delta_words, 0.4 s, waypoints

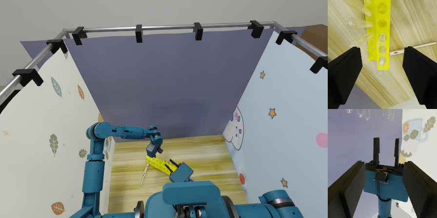R 18 1026 451, -71 1 71, -71 2 -71, 40. L -74 1042 534, 2 100 -1, -48 0 -88, 44. Camera 1258, -1 73 68, 100 2 0

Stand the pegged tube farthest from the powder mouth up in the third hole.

done
